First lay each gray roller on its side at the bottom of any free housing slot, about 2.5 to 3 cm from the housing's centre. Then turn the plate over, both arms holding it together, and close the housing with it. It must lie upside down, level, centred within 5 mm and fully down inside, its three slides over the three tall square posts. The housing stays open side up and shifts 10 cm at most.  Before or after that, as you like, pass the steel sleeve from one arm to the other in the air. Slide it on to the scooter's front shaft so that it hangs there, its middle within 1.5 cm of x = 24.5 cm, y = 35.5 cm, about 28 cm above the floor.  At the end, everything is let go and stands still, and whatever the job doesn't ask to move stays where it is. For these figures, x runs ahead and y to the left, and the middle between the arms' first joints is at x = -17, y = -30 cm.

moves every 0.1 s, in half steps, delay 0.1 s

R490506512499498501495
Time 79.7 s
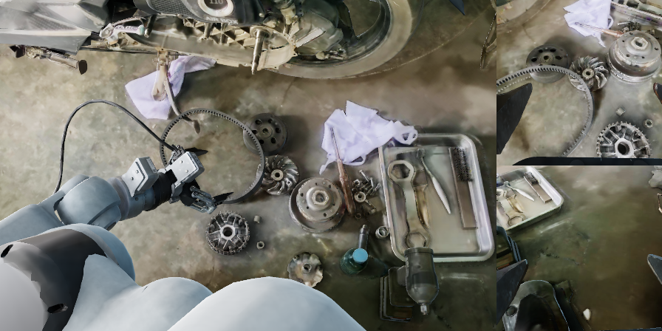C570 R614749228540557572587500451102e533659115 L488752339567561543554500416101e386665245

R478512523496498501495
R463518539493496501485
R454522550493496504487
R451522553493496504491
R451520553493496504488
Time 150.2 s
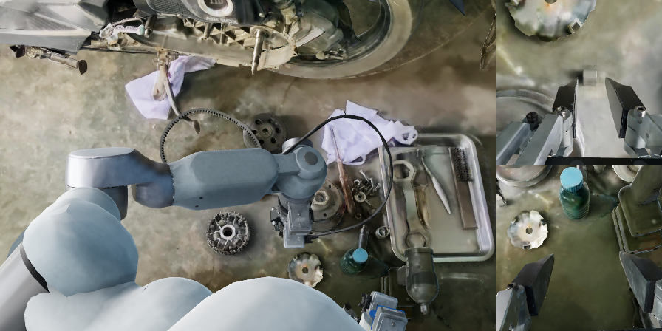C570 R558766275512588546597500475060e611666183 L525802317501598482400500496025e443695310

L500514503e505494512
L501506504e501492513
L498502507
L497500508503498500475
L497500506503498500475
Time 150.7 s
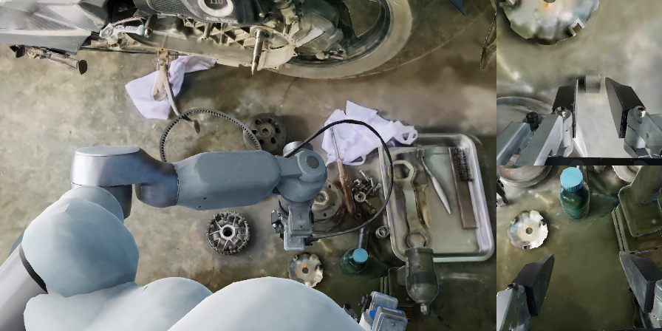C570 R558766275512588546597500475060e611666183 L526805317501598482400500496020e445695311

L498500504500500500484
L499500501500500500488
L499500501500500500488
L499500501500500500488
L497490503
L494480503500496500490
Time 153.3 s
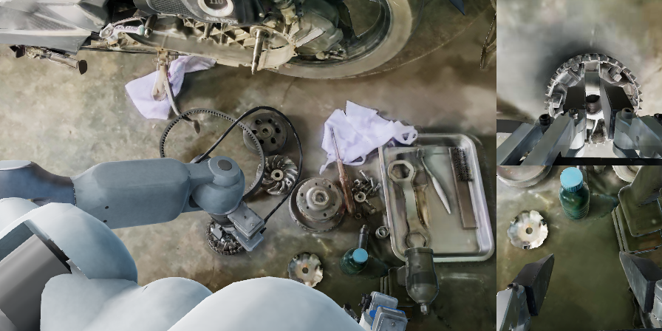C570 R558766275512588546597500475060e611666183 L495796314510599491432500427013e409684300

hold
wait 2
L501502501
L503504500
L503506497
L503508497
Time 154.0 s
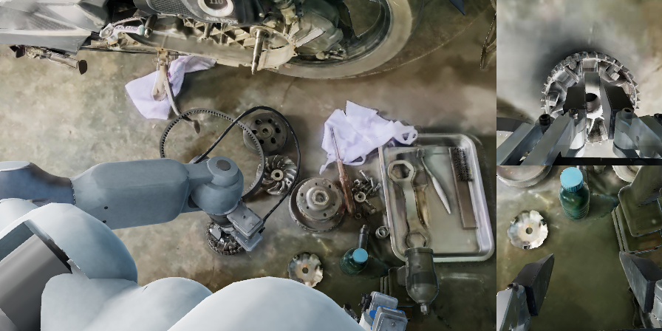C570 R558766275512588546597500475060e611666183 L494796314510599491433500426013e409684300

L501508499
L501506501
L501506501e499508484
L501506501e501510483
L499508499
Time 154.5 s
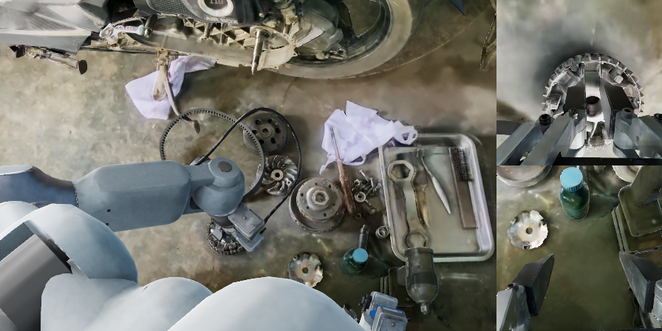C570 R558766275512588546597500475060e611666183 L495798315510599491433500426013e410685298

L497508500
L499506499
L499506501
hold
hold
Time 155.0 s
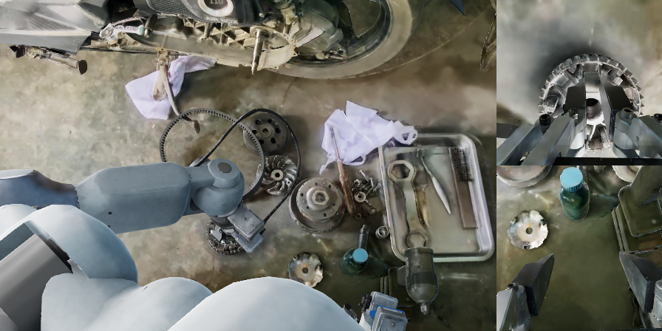C570 R558766275512588546597500475060e611666184 L495799314510599491433500426012e410686297

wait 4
R495506507500502500509 L500500500501500499514
R489514515499504501509 L500500500501500499508
R477532529496510501515 L499492499500500500505
R473544538496514501511 L501482499
R479532527497508500507 L500484500
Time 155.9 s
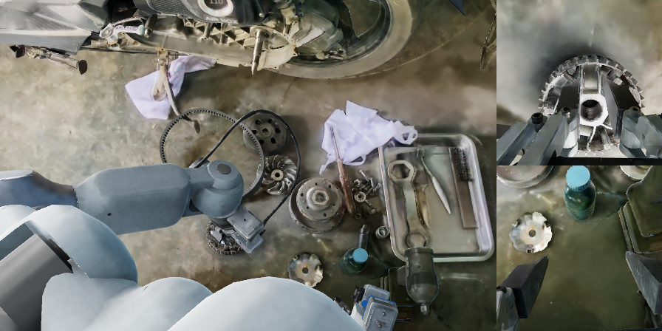C570 R554770279513589544596501471073e608671188 L495799314511599491433501426020e409686297

R483534523497508500510 L500484503499498499500
R476544533496512501509 L499480501
R473538530496510501507e459546529 L498482504e491498490
R480540529497512500510e456546526 L504470504498494491500e481492485
R476548533496514501509 L511458506494490484500
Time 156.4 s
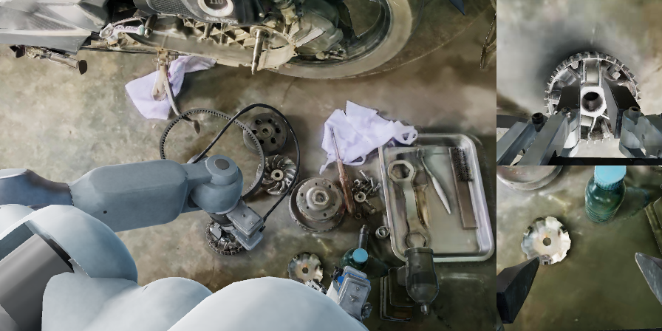C570 R547779286515590540593501463086e600682199 L495795315512599491434501425020e408684297

R475540529496510501506 L507462510494494487500
R480542529496510498500 L509464516492492483500
R479550530494512500500 L513462515490488477500
R478542526496510501500 L505470517492490483500
R483546523497510500500e450532519 L508468517492488480504
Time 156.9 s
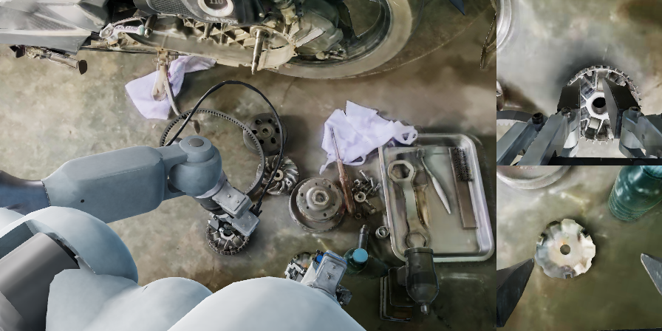C570 R539790295517592536589501455093e588691208 L499785317530594484442505419020e401680293

R478556526497512500500e440536520 L516462518490484474500
R479540516496508501500 L504476516494490484500
R492526510 L505478517491490484512
R498524510500504500500 L513470518486486475511
R493516507 L513466526487482471518
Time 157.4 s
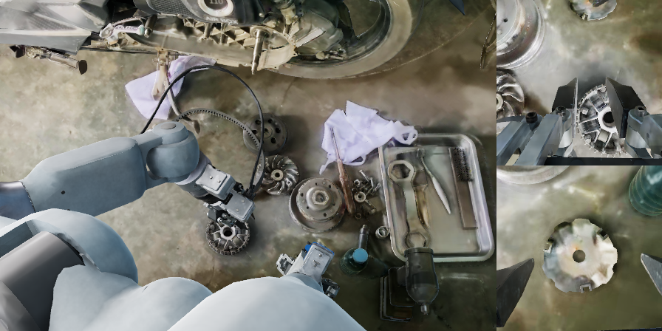C570 R536798298519593533586500450093e580696212 L503778320549585480450508414028e398678289

R496508501 L513468523487480471512
L513468520486482472519
L513468523486482472513
L513468523484482471521
L513470520484482471515
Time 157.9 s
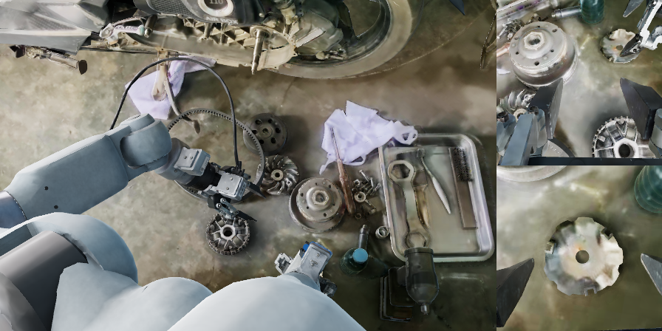C570 R536800299519593532586500449093e578696212 L508768325573566480467508406054e397679283

L512474522487484474526
L509478519488486475520
Re493506493 L508482515491488481513
Re492506491 L506486513492490485521
L507484510494492487518
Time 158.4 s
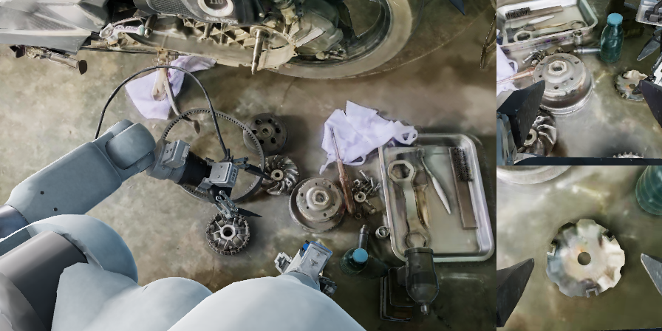C570 R536799299519592533586500449093e578697212 L512762329587547484480504402084e399683277

L507488510495494488513
L505488509493494490500
L504490507496494493500
L504490507496496493500
L507488507496494490500
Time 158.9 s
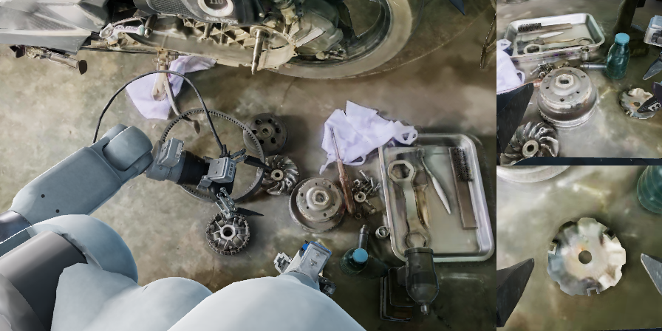C570 R535800299519593533586500449093e577697211 L513759330592537487486501401099e401686275

L503494506497496494500
hold
hold
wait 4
R499512501
R497526503
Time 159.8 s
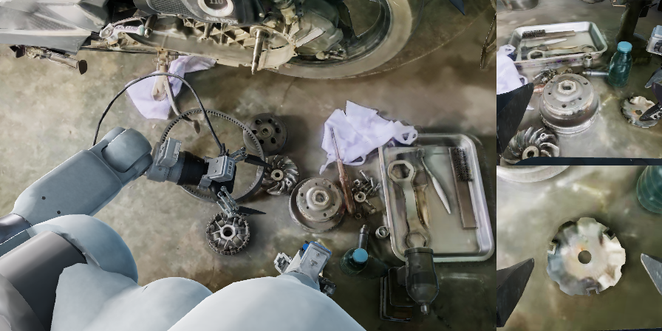C570 R536800299519593533586500449093e577697211 L514758331593535488487500401099e402686275

R499532501
R499534499
R499526499
R497516497
R497506500
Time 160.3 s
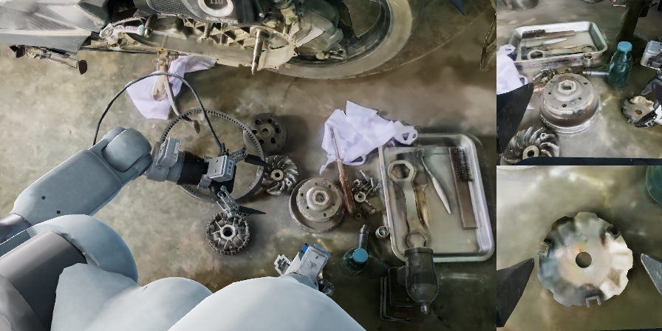C570 R536806299519593533586500449093e574698212 L514758331593535488487500401099e402686275

hold
R496500501500500500460
R496500501500500500460
R496500501500500500460
R497500500500500500460
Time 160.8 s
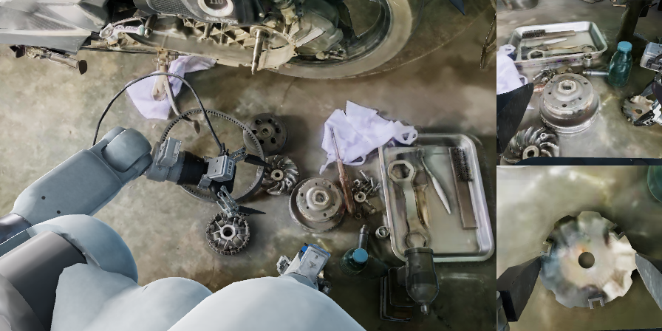C570 R536807299519593533586500449081e574698212 L514758331593535488487500401099e402686275

R497500500500500500460
R497500500500500500460
R497484500
R500468500
R507444505501498504490e521494473
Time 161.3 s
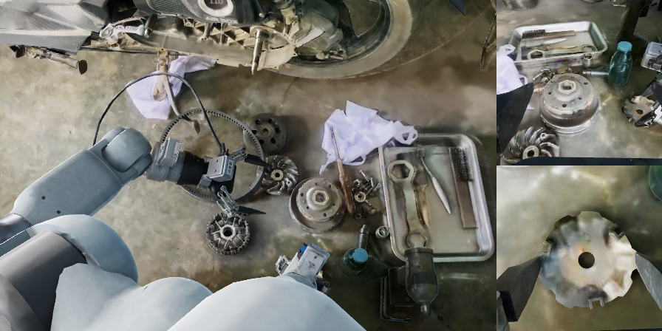C570 R535806299519593532586500449081e575698212 L514758331593535488487500401099e402686275

R514428509504498507490e533490465
R515428511507500507490
R511428509505498509490
R515424511507498510490
R522418515508498509490
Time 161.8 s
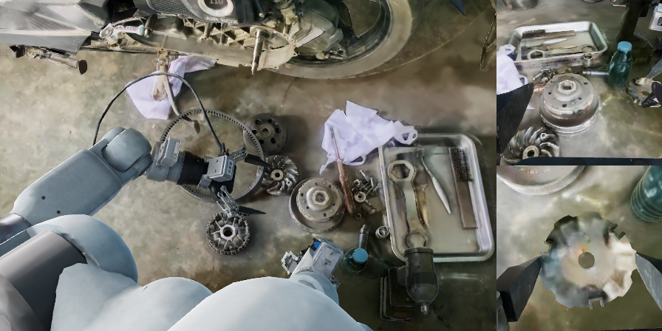C570 R537791300512593535587507450081e582695206 L514758331593535488487500401099e402686275

R514444512505498506490
R512444510507498507490e520490474 L504492499499502496500
R517436506507498510490e523486466 L509484498496502493500
R521422511508498512490 L511482498498502491500
R509442513507498507490 L509488495
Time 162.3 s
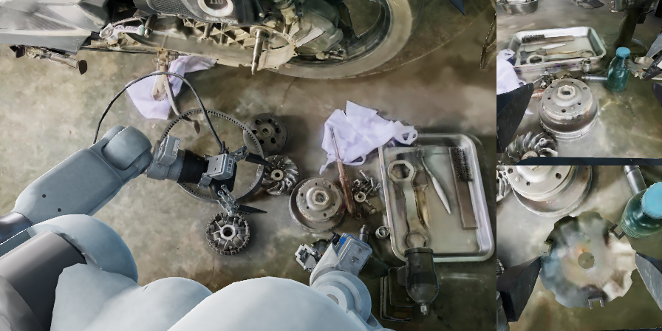C570 R541776301505592539586516452081e590691199 L515756331594532487486499401099e403687275

R515424516508496509490 L523464490494504484500
R519402512509496516490 L539436483490506471500
R533376524515496516490 L549422482487508465500
R529372523513496515490 L548420481486510464500
R526374520512494516490 L550416481488510463500
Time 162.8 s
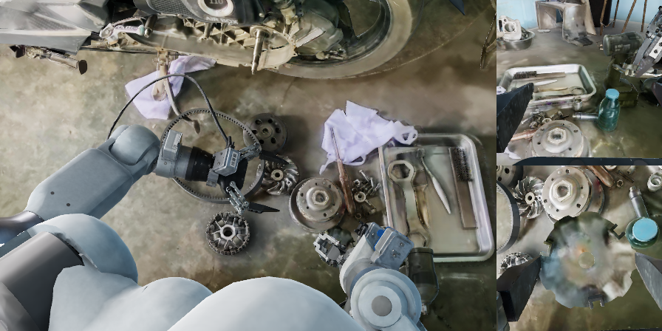C570 R545755303492589545585529456081e599683193 L522742328597510480481494402099e407690277

R527374521513494518490 L550418481486508464500
R532376520513496515490 L551416478486508464500e530516521
R532376520513496515490 L551414478486508464500e530514527
R529374520513496515490 L552416474487512465500
R533376519513496515490 L554414476488510463500
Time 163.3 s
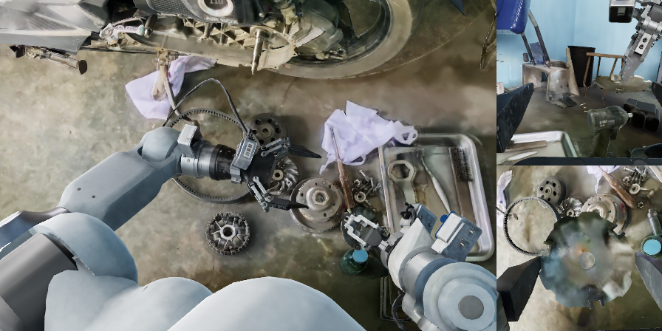C570 R551726307477583551581546463081e608671187 L534720323593476473471490405099e416696280

R530376518513496515490e538432482 L558410477486510461500
R533378516513496515490e539428483 L558408477485510462500e553522517
R533378516513496515490 L558404477486510464500e553518519
R533380516511496515490 L559406470487510465500
R533384519511496515490 L561406472489508467500
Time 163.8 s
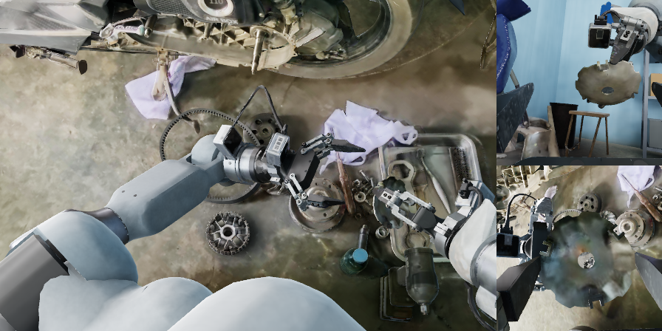C570 R557696309462573557574561471081e616657183 L548697318578444471460490409099e430702283

R533390519512498513490e520444490 L561408472489508470500
R526420511508498509490e517448489 L545428478492506480500e536506519
R521446508507500505490 L532450482496504487500e514498525
R508476503 L515480489
R504490502 L507490493
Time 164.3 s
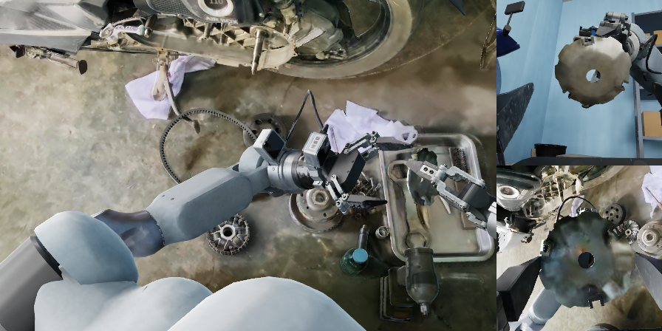C570 R562677312455565561568569477081e619648181 L559680313564429472453492412099e441705284

R501492501 L503496497
R500492500 L501496499
R500494500 L501498499
R501494501
R503494500 L501498499
R501494501 L500498497
R500494500 L500498497
R500494500 L501498499
R501494501
R501494501
R501494501
R500494500
R500494500
R500496500
R501496501
R500496500
R500496500
R500496500
R500496500
R501496501
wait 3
L512490492
L523482487499502501500
L528474483
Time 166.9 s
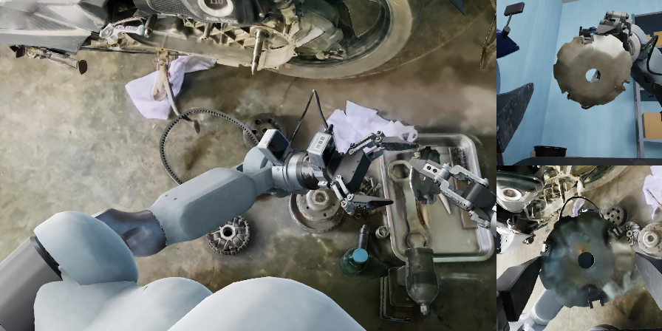C570 R562676312455565561568570477081e620646181 L562678312564428473454491412099e442705285

Re509472498 L525472486
Re510466496 L517478489e496494517
R503504497 L510486491e493494520
R500506497 L503498494
hold
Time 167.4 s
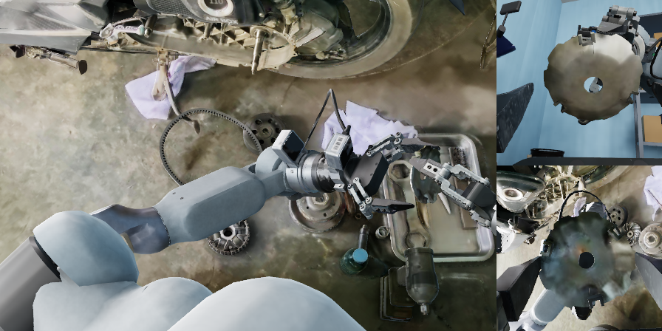C570 R562675313454564562568570478081e620643180 L566673310564428473453491412099e442705287

hold
hold
L499502501500500500460
L499502501500500500460
L499502501500500500460
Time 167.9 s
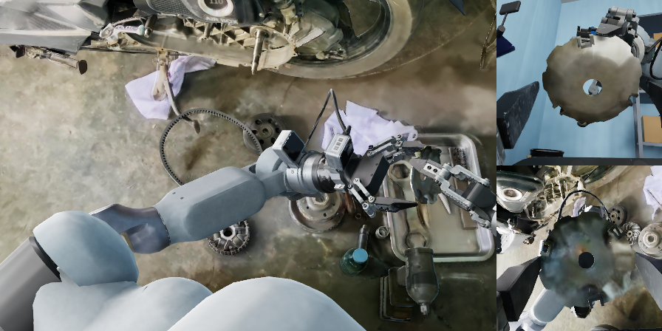C570 R562676312455564562568570478081e620643180 L566673310564428473453491412086e442705287

L500502500500500500460
L500502500500500500460
L500502500500500500460
R494506500501500507490 L493508498504502507490
R489512499505502514490 L489514497506504516490
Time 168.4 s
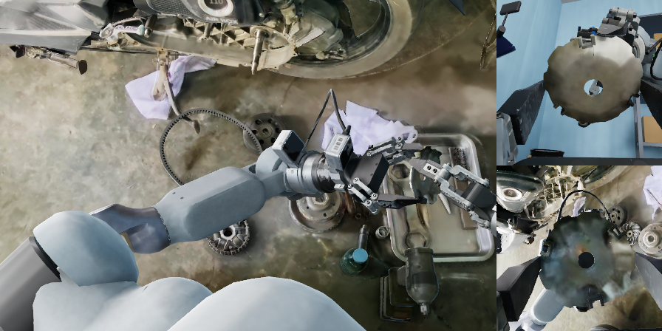C570 R562676312454564562568570478081e620643179 L565673310564429473453491412081e441704288

R478520496507506526490e490510463 L479524495510506526490
R472526493510508532490e487512455 L473530492511508533490
R469530493513508535490 L469534490514508536490
R469532493513506535490 L469534490514508536490
R469532493513506535490 L471534492514508536490
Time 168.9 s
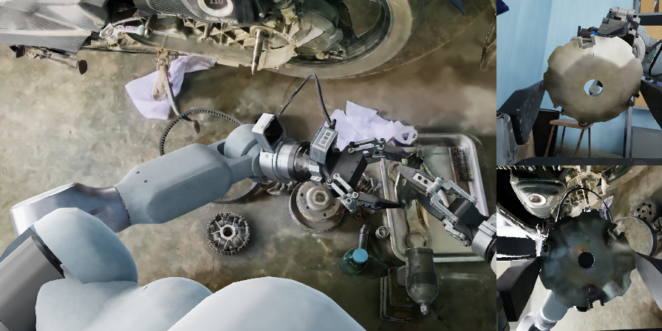C570 R556681312444545570547586482081e617648171 L560680309578450463451487414081e425696294

R469532493513508535490 L471534492514508536490
R469532493513508535490 L469534490514508536490
R469534493514506536490e484530488 L471536492515506535490
R471534494514506536490e485534498 L469536493515506535490
R471534494513506535490 L469534493515506535490
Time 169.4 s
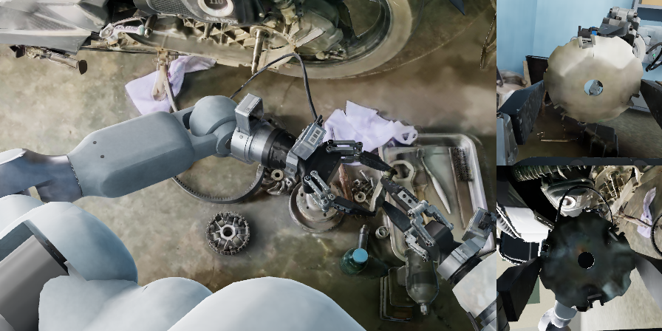C570 R549688311439517577518598492081e612657165 L553688307586481453450483415081e410683303

R471534494513506535490 L469534493515506535490
R471534494515504535490 L469534493515506535490
R471534494515504535490 L469536493515506535490
R472534496515506535490 L471534494515506535490
R472534496515506535490 L471534494518504535490
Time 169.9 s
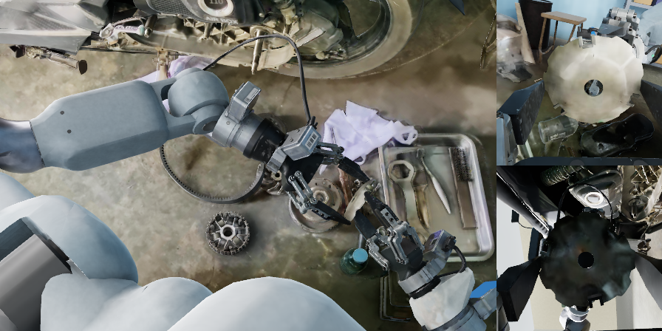C570 R541695309442487580487599506081e604670168 L545697306584514448451480415081e401667311

R469536496515504535490 L468534494518504535490
R469536496516504532490 L468534494520504533490
R469536496516504532490 L468536494520504533490
R472536496517504533490 L471534494520504533490
R472536496517504533490 L471534494520504533490
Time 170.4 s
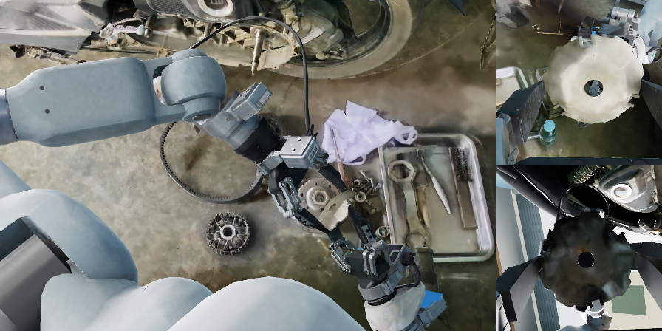C570 R534702308453459578460589522081e592686175 L537705305574546450454479414081e397653317

R470536497518504532490 L469534496518504532490
R470536497518502532490 L469534496520504531490
R475530499514502525490 L476526497517504525490
R480524499511502517490 L482518498513502518490
R489514499505500509522 L492510500508502509490e505486512
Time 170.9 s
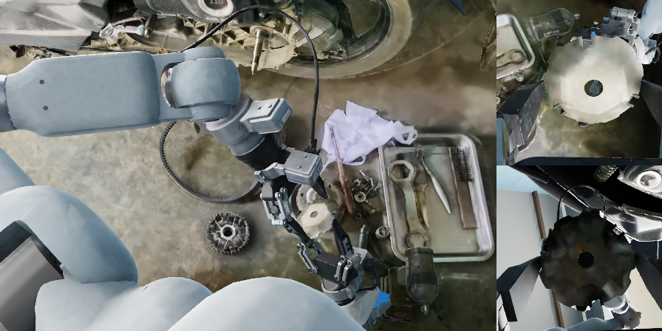C570 R528708307469437571440571536081e576699187 L530713304557570457457481412081e399649322

R496508501500500503522 L497504500e502486509
R497504503499500499519
R499502501500500500507
hold
hold
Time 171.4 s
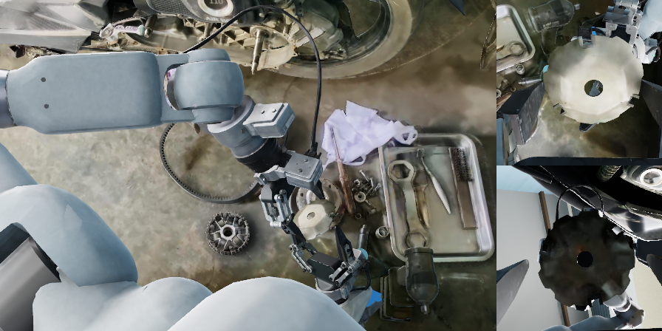C570 R527710307471435570438569538101e573701189 L529714304555572458457482412081e400647323

hold
R502504496 L496498501
R505506490 L493496504
R515510478 L481512509506508503490
R524514467 L471528513511516506490
R534510461 L467550517514520506490e508494512
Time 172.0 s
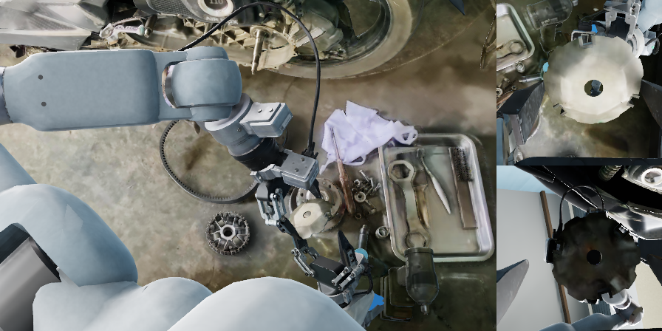C570 R529710304471435570438569538101e574700188 L527715305552574458453484413081e399646323

R537504458 L467562517517522506490e512502510
R527498467 L473552511514518506490
R523496471 L477550507513518505490
R527490470 L474560510514522506490
R525494474e510490469 L478550506510516505490
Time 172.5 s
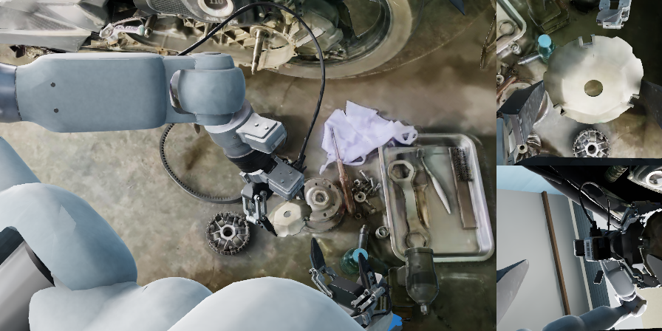C570 R537711295471435570438569538101e578697181 L519728308541582460438493422081e401647325

R516496482e503494476 L480548508513516505490
R513494488 L471560510517522506490
R512496492 L477550505510518505490
R507498496 L477550507510516505490
L473560511515520508490
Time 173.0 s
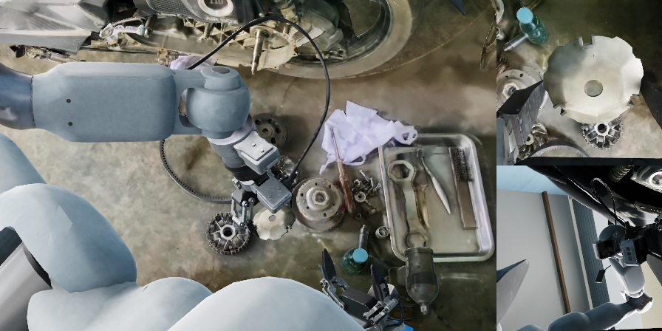C570 R540710292470435570438569537101e580696177 L513742311530589465425500434081e404651326

L477550505511516506490
L479548503510518505490
L473560511515522505490
L477550505511516506490
L477550505511516506490
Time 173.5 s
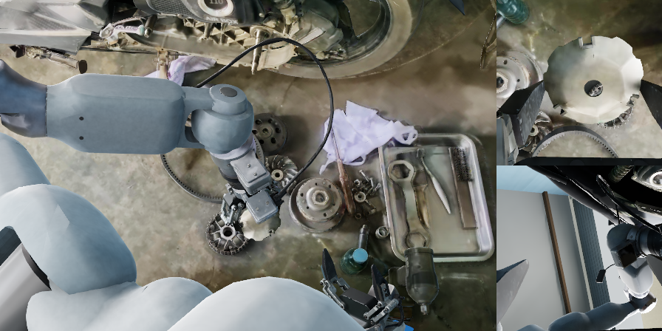C570 R540710292470435570438569537101e580696177 L507754313521593471415503447081e406655326

L474560510514522506490
L477550505510516505490
L477550505511516506490
L473562511517520506490
L477552502510516505490
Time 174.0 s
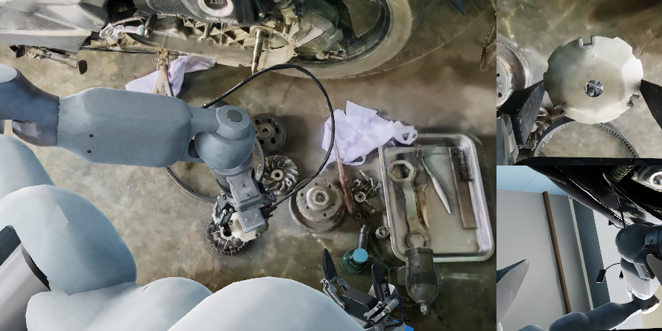C570 R541710292470435570438569538101e580696177 L501768316512598481407505464081e409659325

L476552503510516505490
L474562510514520506490
L477552502510516505490
L476552503510514505490e506526486
L474556510514516506490e506530483
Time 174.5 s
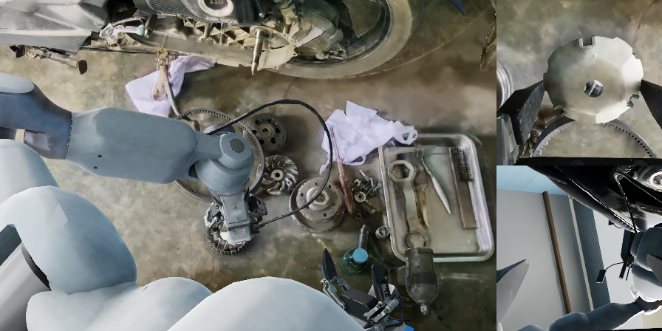C570 R541710292470435570438569538101e580696177 L496779318507599489403504478081e411663324

L476554500510514508490
L482544501507512505490
L486538502506510503490
L487532501506508503490
L490528501504506502490
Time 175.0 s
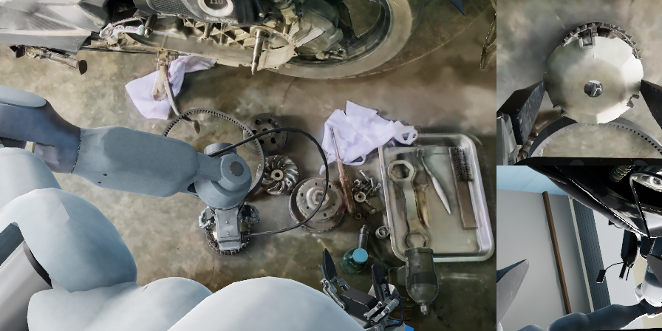C570 R541710292470435570438569538101e580696177 L492790319502600497401502489081e413668322

L492522500504504502490
L492518500
L494516500501502501490
L494518503501504501490
L494518500504504502490
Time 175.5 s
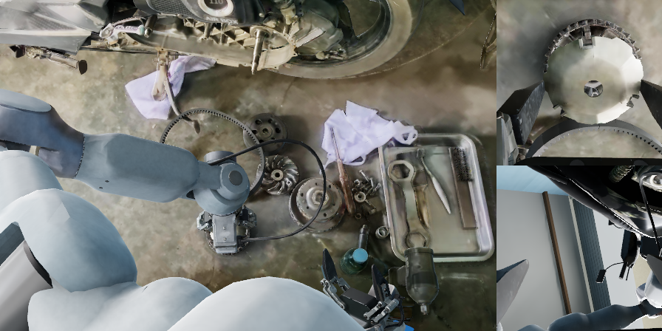C570 R541710292470435570438569538101e580696177 L490794319501600499400501493081e414670321

L497516500
L499510499
L497506500
hold
hold
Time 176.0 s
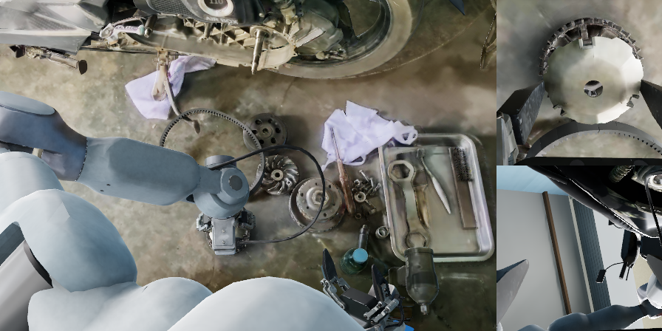C570 R541710292470435570438569538101e580696177 L490796320501600501400501494081e414671321

hold
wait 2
L501504501
L501510501497498500490
L501514501
L501516501
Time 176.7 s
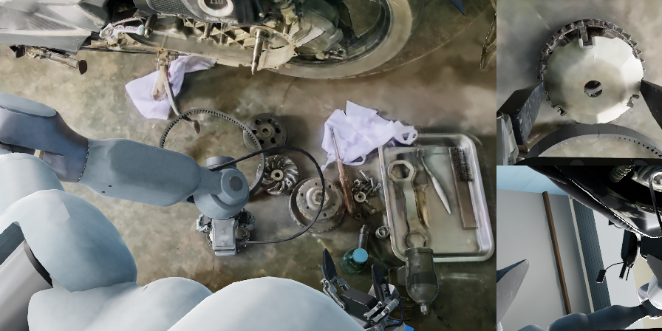C570 R541710292470435570438569538101e580696177 L489798319501600500400501494081e415672321

L503512503
L501510501
L501510501
L501504499
L500504500
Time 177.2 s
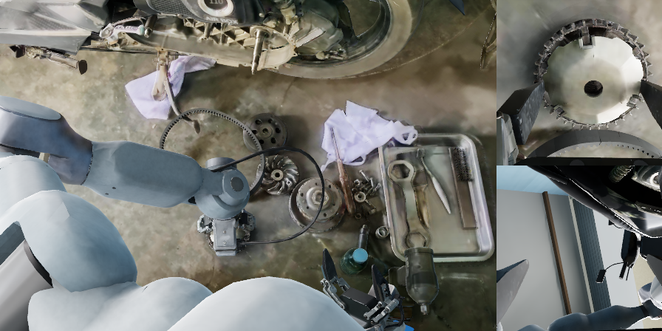C570 R541710292470435570438569538101e580696177 L490801320501600499400501493081e416673320

L500506500
L501508501
L501508501
L500508500
L499508501
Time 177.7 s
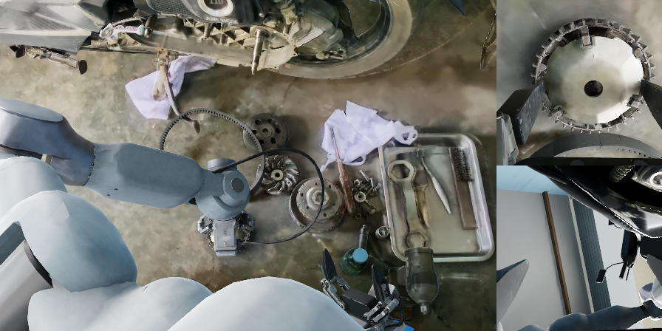C570 R541710292470435570438569538101e580696177 L490802320501600499400501493081e416674320

L499508499
L500504497
L503502494
L504500496
L503500497
L503498500
L501496499
L502496496
L500498497
L503500497
L501504499
L501506499
L500500500
hold
L500498500
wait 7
L500500500500500500514
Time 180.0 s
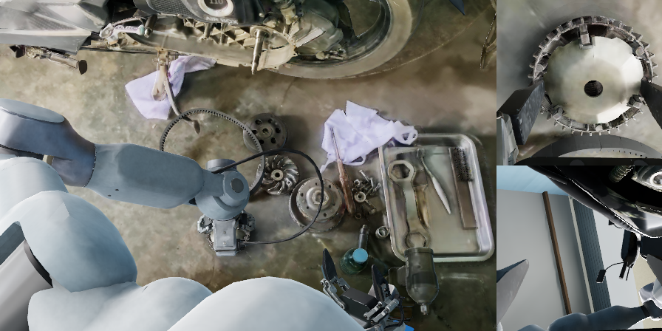C570 R541710292470435570438569538101e580696177 L490803320501600500400501493081e417675320

L500500500500500500506
hold
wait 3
L500496500
L500492500
L500480500
